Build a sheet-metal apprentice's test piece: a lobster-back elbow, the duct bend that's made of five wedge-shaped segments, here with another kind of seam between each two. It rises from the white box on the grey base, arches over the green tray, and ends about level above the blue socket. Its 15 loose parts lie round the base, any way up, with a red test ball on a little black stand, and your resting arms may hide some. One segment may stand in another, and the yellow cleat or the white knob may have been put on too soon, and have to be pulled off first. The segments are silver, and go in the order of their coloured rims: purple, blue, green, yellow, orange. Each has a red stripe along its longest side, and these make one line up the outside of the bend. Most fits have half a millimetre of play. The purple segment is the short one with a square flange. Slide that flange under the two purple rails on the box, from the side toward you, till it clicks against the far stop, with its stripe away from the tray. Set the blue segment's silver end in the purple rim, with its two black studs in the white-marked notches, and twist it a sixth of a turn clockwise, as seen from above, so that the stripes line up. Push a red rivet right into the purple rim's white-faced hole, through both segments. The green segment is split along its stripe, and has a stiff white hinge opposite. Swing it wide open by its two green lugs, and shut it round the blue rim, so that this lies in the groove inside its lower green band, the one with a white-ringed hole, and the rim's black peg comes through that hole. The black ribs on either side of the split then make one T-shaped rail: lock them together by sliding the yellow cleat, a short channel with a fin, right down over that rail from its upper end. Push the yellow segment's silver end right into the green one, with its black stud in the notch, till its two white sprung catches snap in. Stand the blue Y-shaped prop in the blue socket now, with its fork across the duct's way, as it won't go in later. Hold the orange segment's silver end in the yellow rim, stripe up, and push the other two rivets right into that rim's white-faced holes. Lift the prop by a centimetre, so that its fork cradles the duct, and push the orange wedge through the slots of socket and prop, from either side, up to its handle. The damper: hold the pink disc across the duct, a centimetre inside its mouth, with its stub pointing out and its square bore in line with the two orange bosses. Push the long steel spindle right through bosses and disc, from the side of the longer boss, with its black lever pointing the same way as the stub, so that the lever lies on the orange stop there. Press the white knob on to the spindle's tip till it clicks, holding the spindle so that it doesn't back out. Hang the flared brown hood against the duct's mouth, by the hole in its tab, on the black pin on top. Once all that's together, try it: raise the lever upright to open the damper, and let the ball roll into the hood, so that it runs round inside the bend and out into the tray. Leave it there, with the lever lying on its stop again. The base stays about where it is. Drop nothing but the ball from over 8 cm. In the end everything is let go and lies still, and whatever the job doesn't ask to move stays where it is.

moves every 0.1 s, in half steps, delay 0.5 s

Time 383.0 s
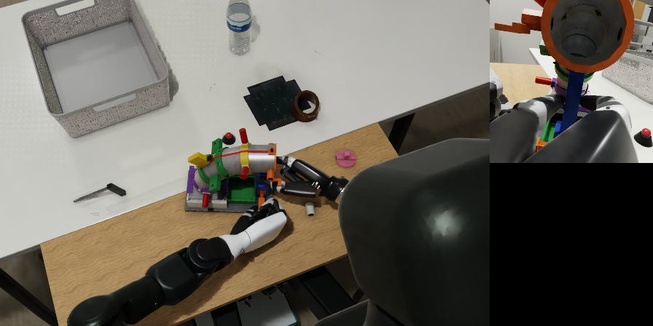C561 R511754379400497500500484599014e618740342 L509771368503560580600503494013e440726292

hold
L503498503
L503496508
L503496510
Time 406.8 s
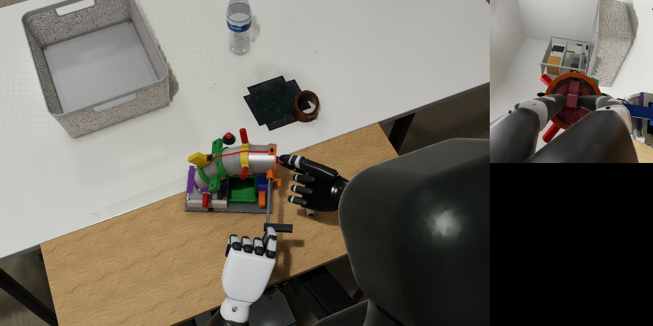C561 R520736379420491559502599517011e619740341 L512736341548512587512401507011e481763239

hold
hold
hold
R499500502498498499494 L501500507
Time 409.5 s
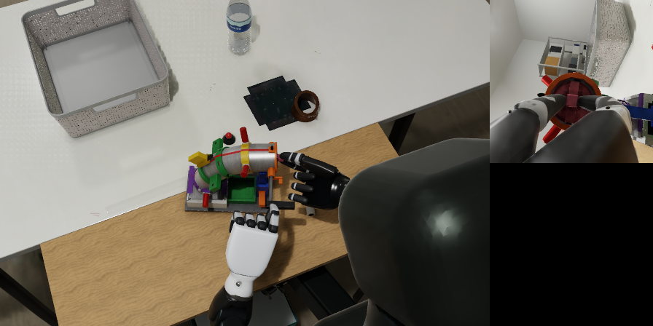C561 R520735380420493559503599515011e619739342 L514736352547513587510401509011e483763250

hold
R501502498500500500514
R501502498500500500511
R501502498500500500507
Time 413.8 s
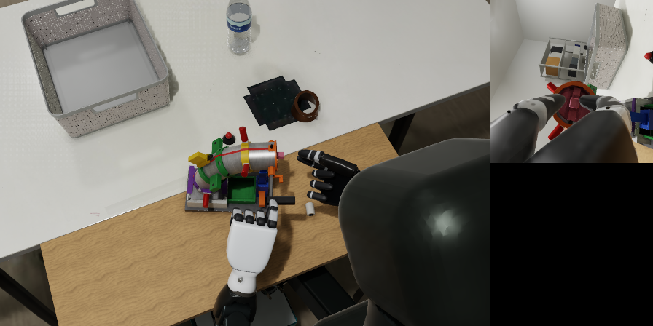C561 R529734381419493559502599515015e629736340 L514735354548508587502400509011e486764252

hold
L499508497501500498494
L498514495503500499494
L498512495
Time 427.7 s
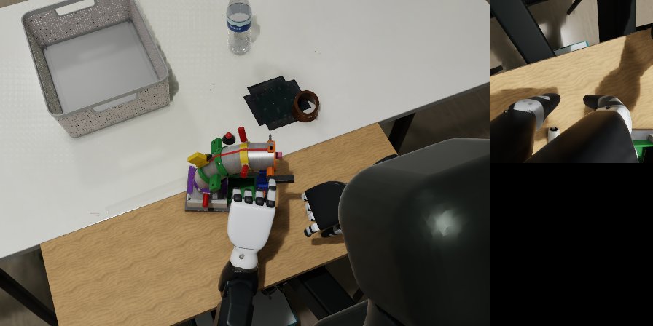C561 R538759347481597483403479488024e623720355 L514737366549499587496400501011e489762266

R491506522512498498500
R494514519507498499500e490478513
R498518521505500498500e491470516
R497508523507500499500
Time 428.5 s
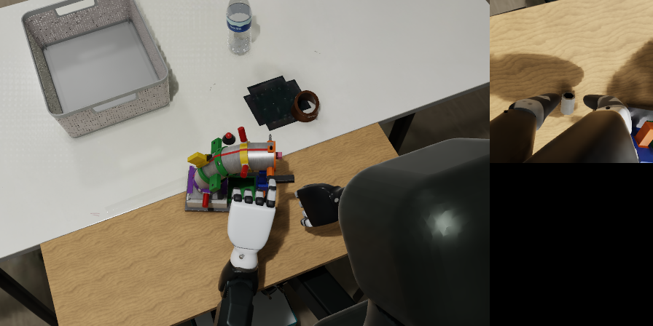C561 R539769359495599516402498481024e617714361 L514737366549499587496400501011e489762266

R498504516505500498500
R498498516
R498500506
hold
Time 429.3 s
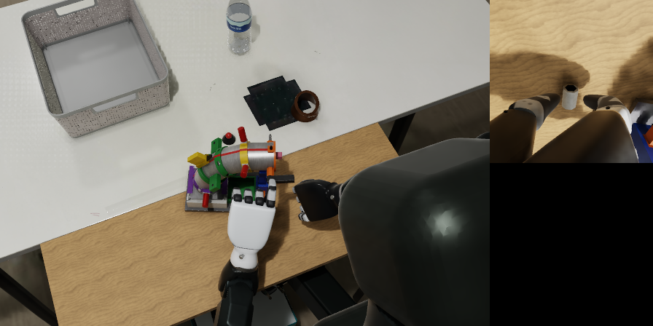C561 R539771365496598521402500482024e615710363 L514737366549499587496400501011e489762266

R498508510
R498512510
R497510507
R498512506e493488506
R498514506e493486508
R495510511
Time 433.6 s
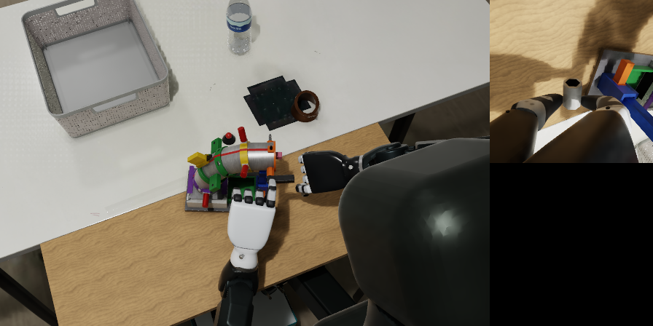C561 R533760377458590515410461480016e627702361 L514737366549499587496400501011e489762266

R483484532496502535490
R476482531496502535490
R474482531496504535490
R473480530498504536490
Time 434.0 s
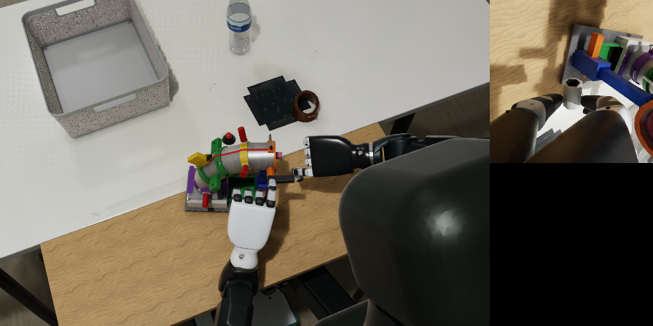C561 R530754383439578513421442481016e629703359 L514737366549499587496400501011e489762266

R471480529498504536490
R470480531498506536490
R466478529497506538490
R464478531499506539490
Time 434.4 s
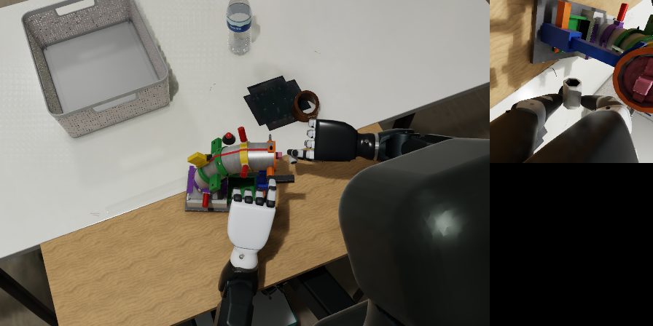C561 R526747391419558514441421482016e627710358 L514737366549499587496400501011e489762266

R462478530500508537490
R462478519499508534490
R461478506501508535490
R473492498501504520490
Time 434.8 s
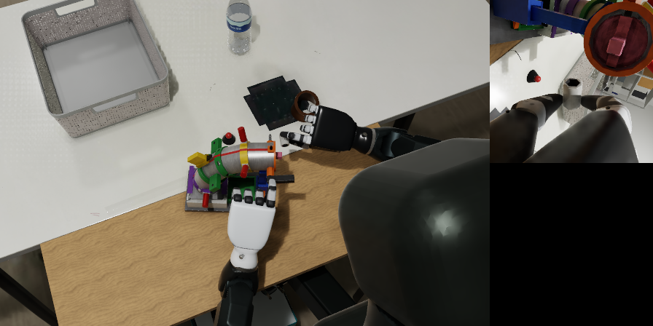C561 R521740398408535517463409483016e621718357 L514737366549499587496400501011e489762266

R483506493498500506490
R493506495
R501504498
R501504498
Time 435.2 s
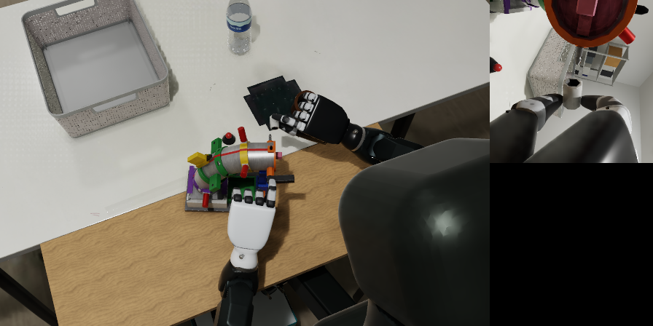C561 R516734403403513522483403483016e613724357 L514737366549499587496400501011e489762266

R501504498
R500504500
hold
hold
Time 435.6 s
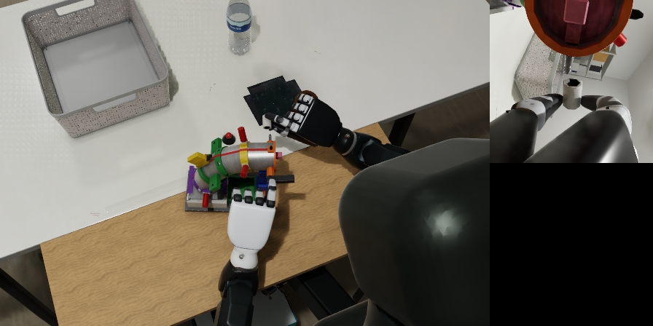C561 R513734402403507522489402484016e609728356 L514737366549499587496400501011e489762266

R504504495497502501490
R509506493494504500490
R512508492493504501490
R514504493493504501490
R510504497
R506502500
R505500504
R503498503
R503496503
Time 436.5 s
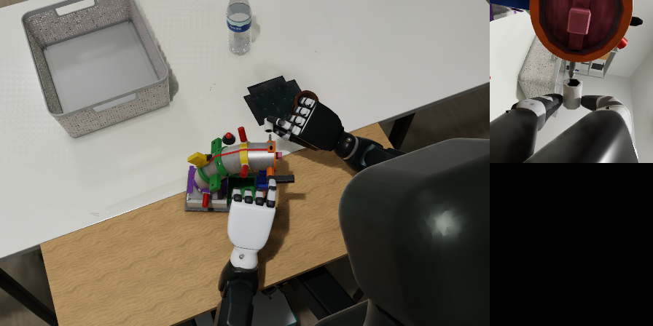C561 R514735401403508524489401487016e610729354 L514737366549499587496400501011e489762266

R501496503
hold
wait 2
R499500497
R499498497
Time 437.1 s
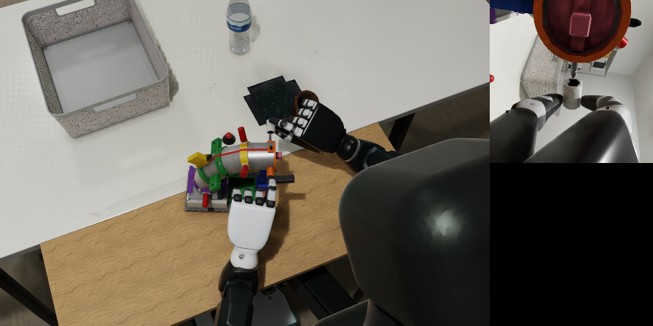C561 R515735401403508524489401489017e612729354 L514737366549499587496400501011e489762266

R499500493
R499502491
R500502489
R500502489
R500502489
R500502489e505514489
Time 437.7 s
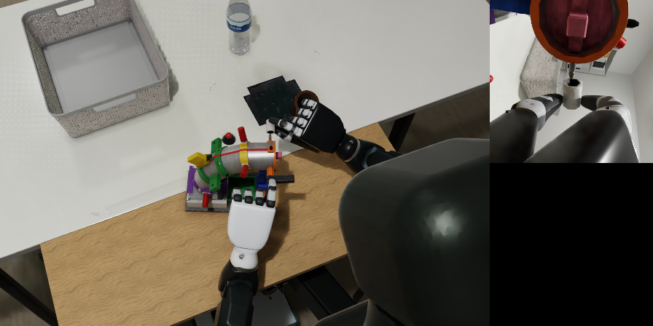C561 R515735400403508525489401489017e612729354 L514737366549499587496400501011e489762266

R500504489e505516487
R499504487
R497506486
R496504490
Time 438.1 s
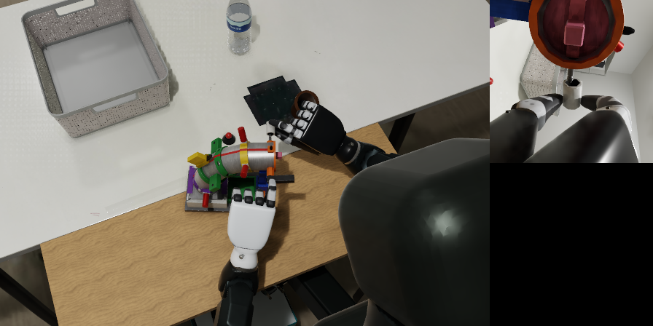C561 R515735399403507525490401489017e613730353 L514737366549499587496400501011e489762266

R496504490
R496504490
R496504490
R500500500500500500490
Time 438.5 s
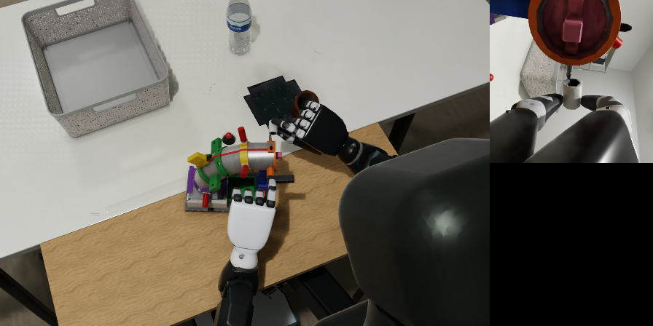C561 R516734399404508527489401489017e614731352 L514737366549499587496400501011e489762266

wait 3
R499500502
R498500506500498500490
R496502509
R496500509
R493502506
R490500504
R490500503
R494496504
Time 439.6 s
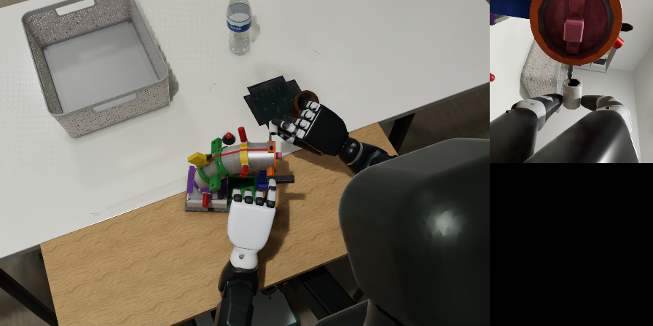C561 R516735399404508526489401490017e614731351 L514737366549499587496400501011e489762266

R500496506
R500494506
R500496504
R500496504
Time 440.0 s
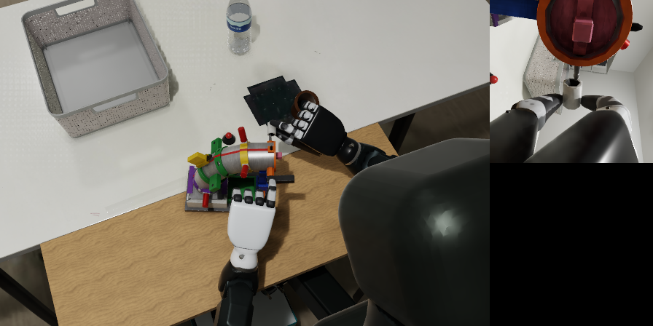C561 R515736399404508526489401490017e613732352 L514737366549499587496400501011e489762266

R500496504
hold
hold
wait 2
R501500498500498500490
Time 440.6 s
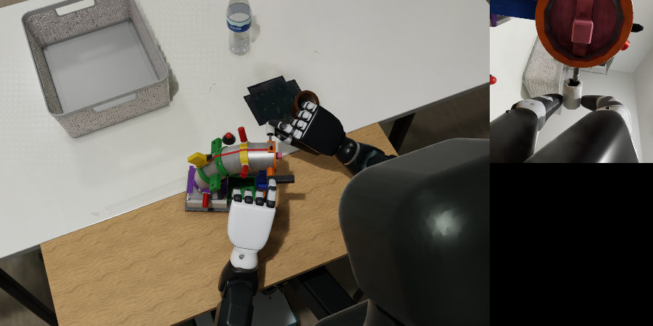C561 R515736400404508526489401490017e612732352 L514737366549499587496400501011e489762266

R502498496
R502500494
R501500492
R501502492
R500502489
R501502492
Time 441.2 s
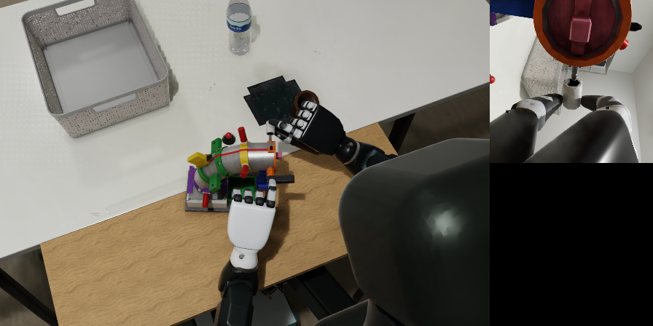C561 R515736400404508526489401489017e612732352 L514737366549499587496400501011e489762266

R502502490
R501502492
R500502494
R500502496
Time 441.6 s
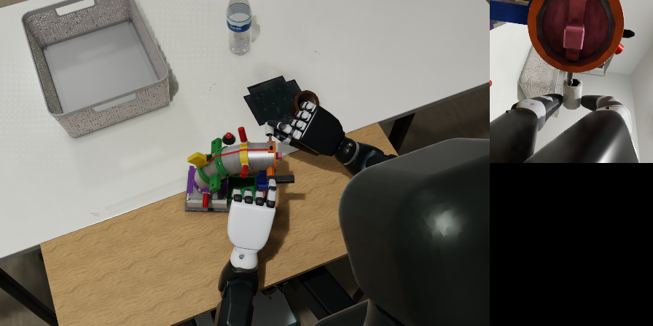C561 R514735399403507525490401489017e612732352 L514737366549499587496400501011e489762266

R500502496
R500502496
R500500496
hold
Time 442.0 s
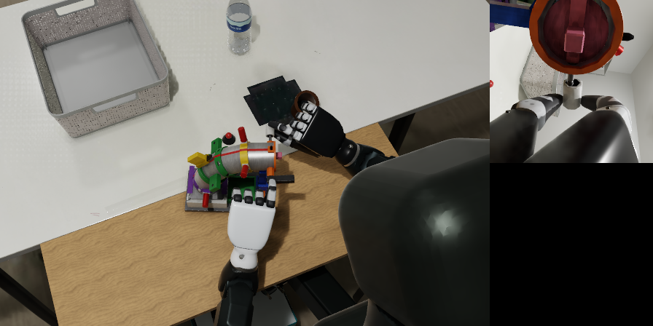C561 R515735398403507525490401489017e613732352 L514737366549499587496400501011e489762266

hold
hold
hold
R500500500
R502500501
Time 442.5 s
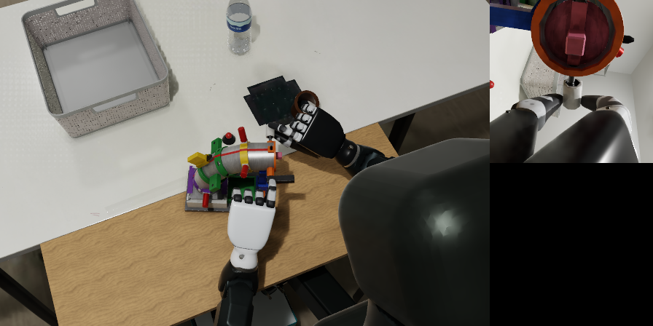C561 R515735397403507525490401489017e613732351 L514737366549499587496400501011e489762266

R502502496
R500502494
R501502492
R502502490
R501500492
R501502492
R500502489
R501502487
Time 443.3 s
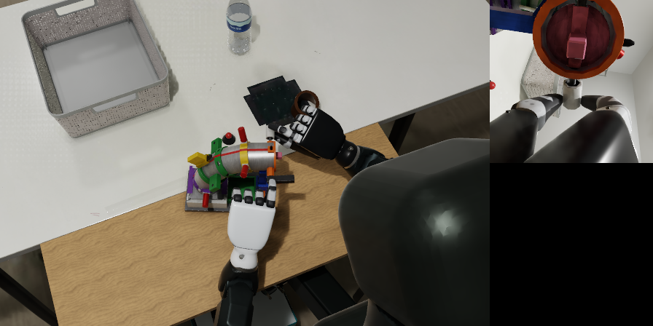C561 R515736396403508525489401489017e614732351 L514737366549499587496400501011e489762266

R501502492e505512489
R502500496e502510490
R502502496
hold
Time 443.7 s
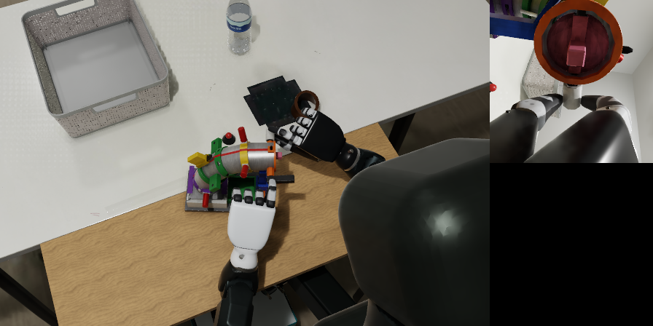C561 R514736395404508525489401489017e614733350 L514737366549499587496400501011e489762266

hold
hold
R503502499500504500490
R503502497500512500490
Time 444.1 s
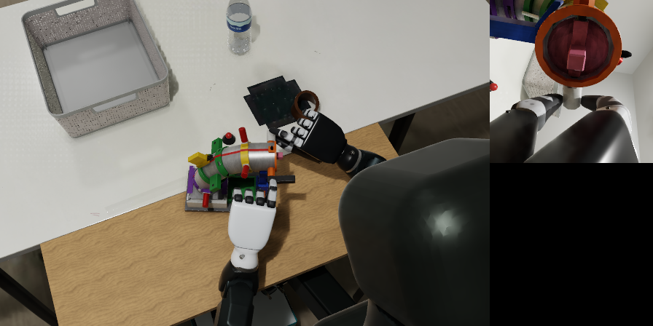C561 R515736395404508526488401489017e615734349 L515737366549499587496400501011e489762266

R503502497496508500490
R500506494489498500490
R500504496491492501490
R496504494494488500490e496502500
R494502493500486500490e492500503
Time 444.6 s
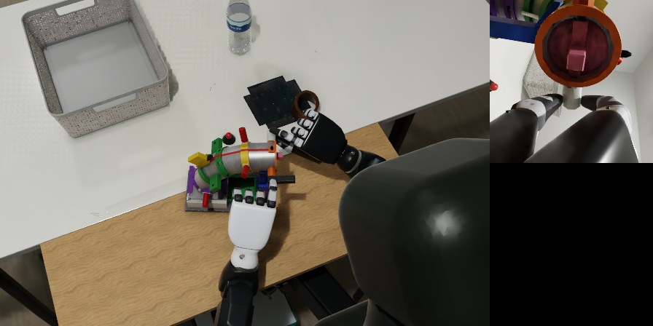C561 R515736395404508528488401489017e615734349 L515737366549499587496400501011e489762266

R495500496506488500490
R495500496511492500490
R495498496513496499490
R498498495512502498490
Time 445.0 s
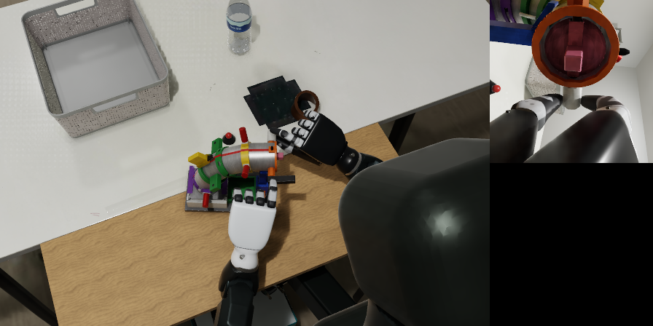C561 R515736394404509527489401494017e616735348 L515737366549499587496400501011e489762266

R498498495511506500490
R499500491504510500490
R501502492500510500490
R502502490496508500490
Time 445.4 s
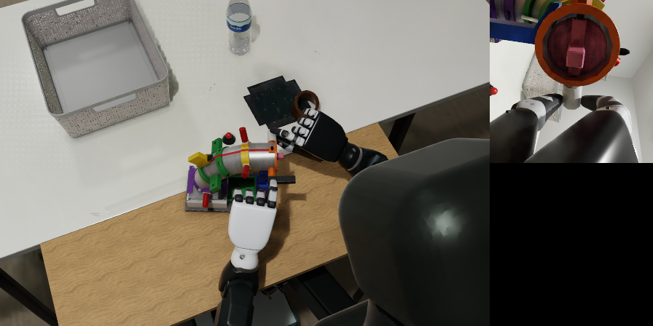C561 R515736394403508522490401489017e615735349 L515737366550499587497400501011e489762266

R501502492491506501490
R499504491493496501490e501512487
R497502492497488501490e494504498
R497502492500490500490
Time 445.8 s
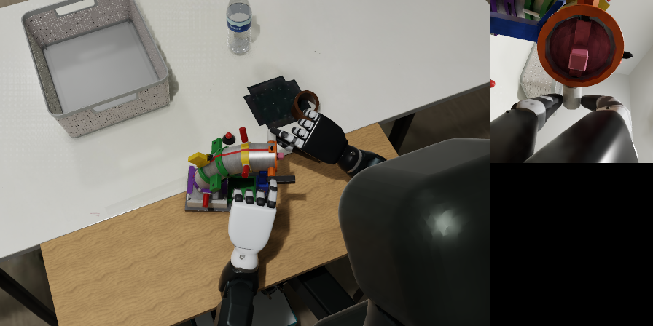C561 R515735394404507527488402485017e615735348 L515737366549499587497400501011e489762266

R497502492
R497502492
R497502492
R497502492
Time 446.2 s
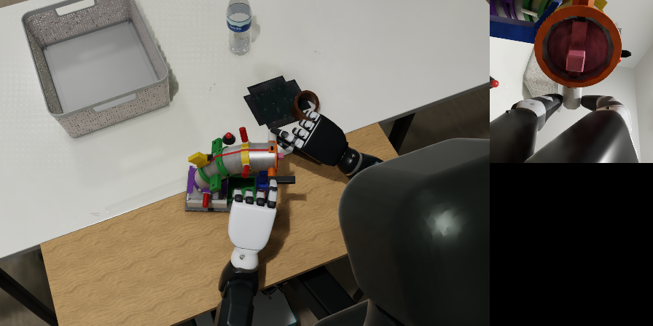C561 R516736394404508528489401489017e616737346 L515737366549499587497400501011e489762266

R497502492
R500500500500500500490
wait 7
R498500499500500500519
R500500500500500500519
R500500500500500500513
R500498504500502500505
R500500504
R500500504
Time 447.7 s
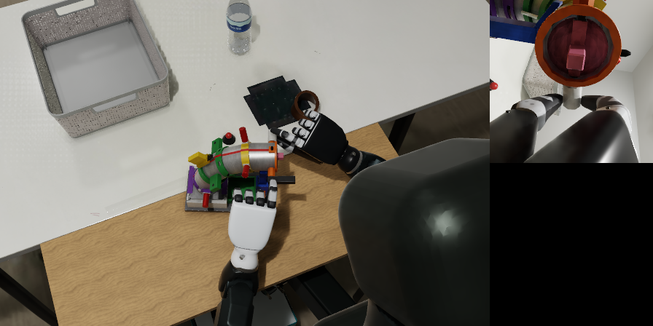C561 R516736394404508527489401489017e615737346 L515737366549499587497400501011e489762266

R503500503
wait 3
L502502494500500504494
L502502490500500511494
L500502489501500509494
L501500492
L502498494
L502498494
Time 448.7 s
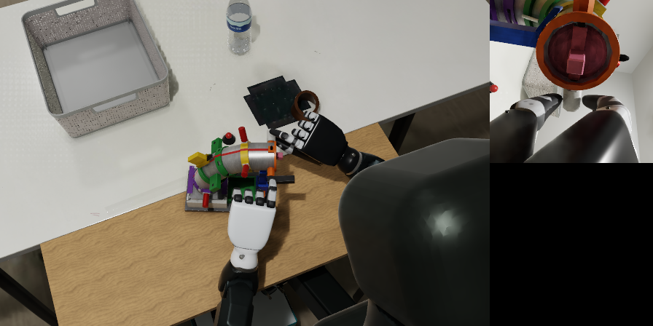C561 R515736393404508526489401489021e615737346 L515737366549499587497400501011e489762266

L502498494
L502498494
L502498494
L502498496
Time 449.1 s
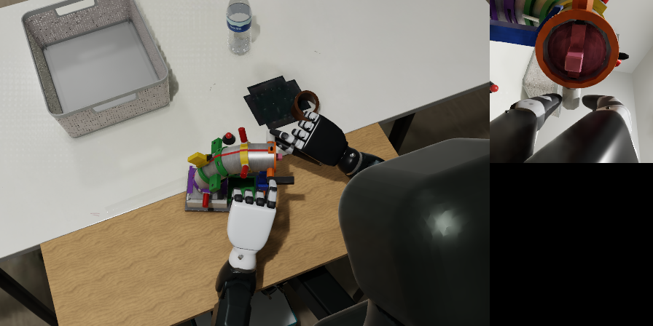C561 R515736393404508526489401489021e615737346 L514737366549502587501400501011e487762265

hold
L501500498500500500522
L501500498500500500522
L501500498500500500512
L502498501500500500505
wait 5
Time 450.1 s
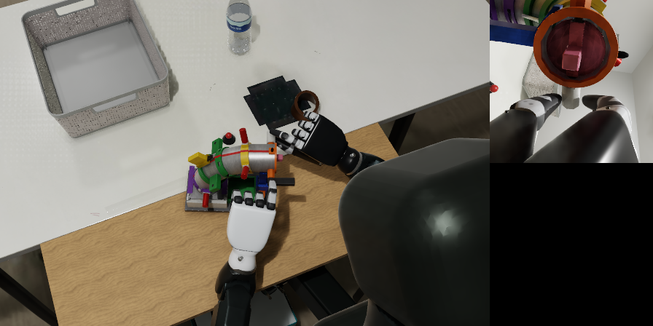C561 R515736393404508526489401489021e615737346 L514737365549502587501400502019e487762265

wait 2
R527498492501500498540 L495498474500500500540
R557494482501498498540 L490496451500500500540
R555500488502500496533 L489502454498500499540
R543522511506502481517 L482502469497500490529
R531530526513500469509 L478490476498500478517
R527534535516498461500 L470478479500500468507
R527528546518500462500 L464476483501502461500
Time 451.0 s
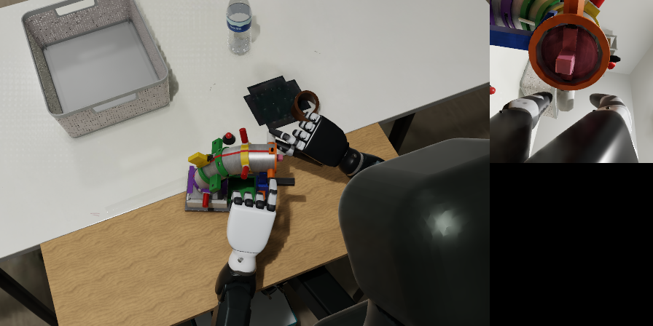C561 R517734392403507525490401488048e617736346 L514735363548500588501400500045e487763263

R526528547518502462500 L462474487501502460500
R523530544518502462500 L462474487501502461500
R524530542518502462500 L462478487501504461500
R523528544518502462500 L461482489500504459500
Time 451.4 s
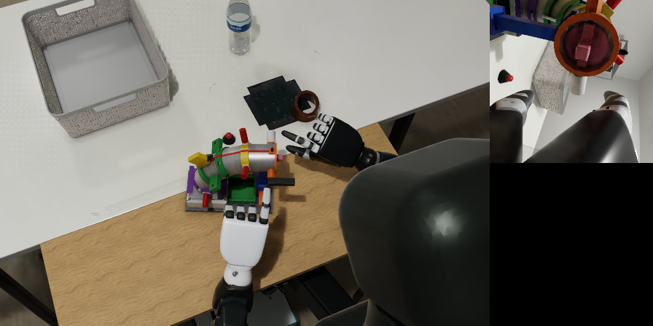C561 R524738392405517525478404483069e624732346 L510734357548497588492400501078e487763256

R523528544520502463500 L463488489499504461500
R523526544520504463500 L466488488499506461500
R522528541520506463500 L465492490499506461500
R520526541519506465500 L468494489499506461500
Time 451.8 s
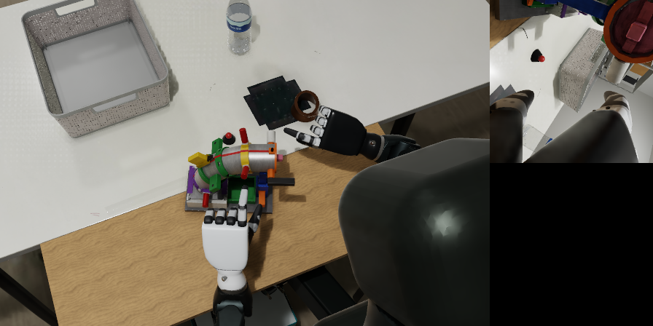C561 R528745401413540530452417472069e626723351 L501728354547481586462408500078e491764253

R521528539519506465500 L470496490499508461500
R521528539519506465500 L471498490499508461500
R521528539519506465500 L473502491498510462500e498500488
R518528540519508465500 L476504490500510463500e495500487
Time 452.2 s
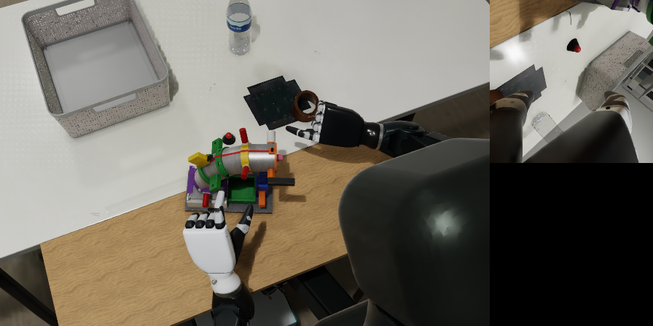C561 R532751408426556538433436463069e626717355 L494726352543469585438422503078e494764251

R517526537518508466500 L481504492499512465500
R516526535520508467500 L481508492498512462500
R514530534520508467500 L484508491498512462500
R512532533520508467500 L486510492498514462500
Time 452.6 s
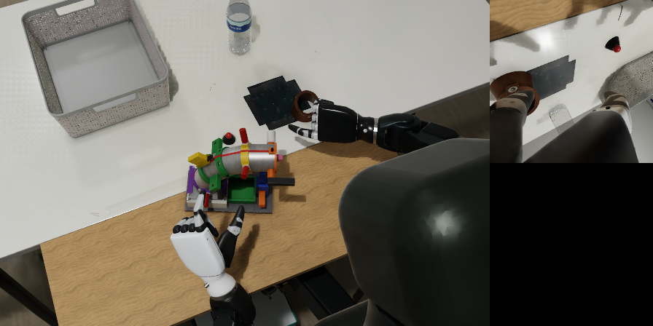C561 R535757414440565547420456460070e624714357 L488725351538459583421440506078e497764250

R505534541516506472500e456492519 L488510493500514463500e497500486
R498536547514506476500e444498520 L490512494499514465500e495500487
R492518536510504487500 L498512495497516466500
R486500514 L499512493497516464500
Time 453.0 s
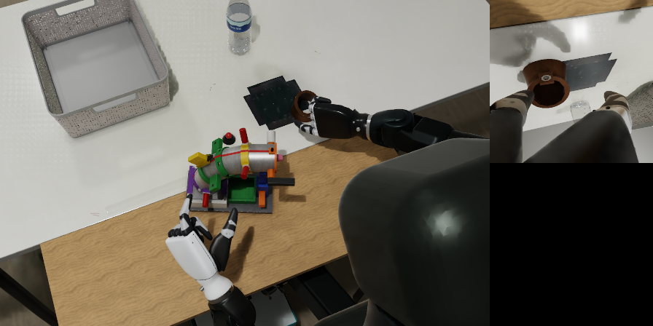C561 R541763423462569562409485461070e620711360 L484726349532450580407465515079e497764248

R493500501 L500512494499516465500
L502512494499518465500
L507510494499518465500
L509510493498518467500
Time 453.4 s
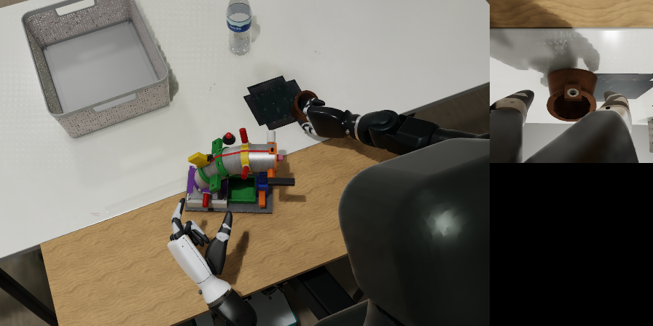C561 R543769430476568569406503465070e615711362 L481727348526443578404488523079e498764246

L512510492498520467500e492500484
L514508493498520467500e488500482
Re496488505 L518506492498522467500
Re496488505 L521506491498522467500
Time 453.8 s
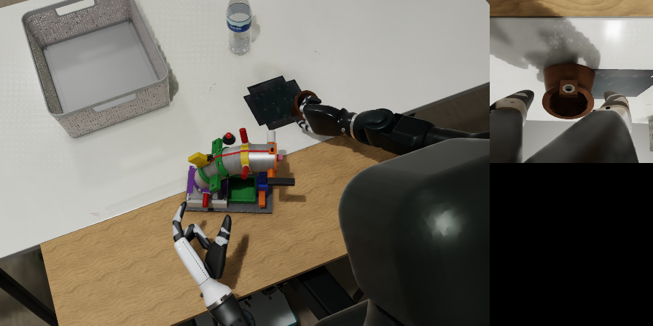C561 R542769430476568570406503465070e613711363 L482730347521438575407511536079e499764243

R499496502 L524504488500522470500
R498494504 L524502488500522470500
L525502486500524468500
L528500485500524468500
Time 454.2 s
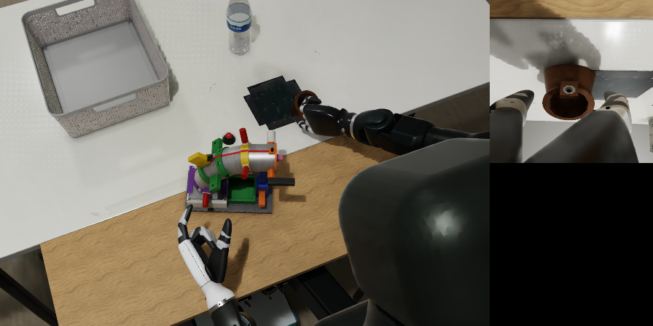C561 R542770430476568570407504464070e613711363 L484731346514433573421536549079e499764240

L528498485501524470500e477498482
L527494487500522474500e469498485
L518498492500516485500
L512492496501510492500
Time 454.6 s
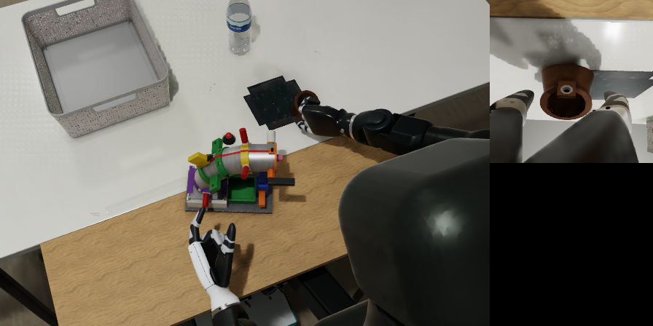C561 R541769430476567570407504464070e612710364 L489731344510430570440552560079e499763237

L512492503500506494500
L514490503501506492500
L513490505501506492500e474502511
L513490505500506494500e467502512
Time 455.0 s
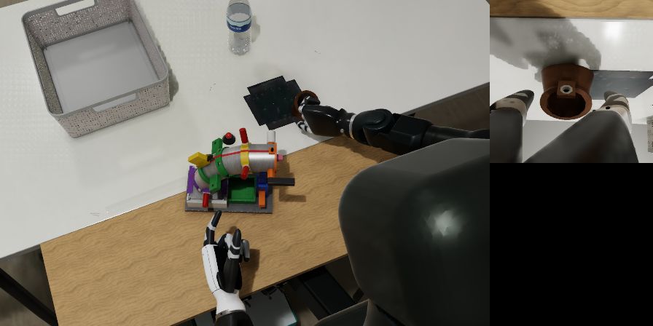C561 R541769430476567570407504464070e612709364 L493731342507428569459561568079e496763235

L516486504500508494500
L507490503502506496500
L504494502
hold
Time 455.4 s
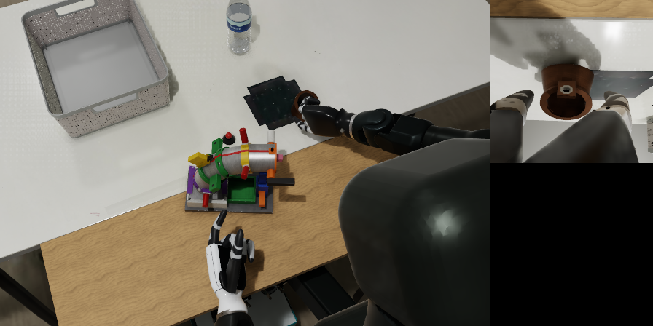C561 R541769430476567570407504464070e612709364 L496730343506428569465563569079e495763235

hold
hold
R495504511
R492508519
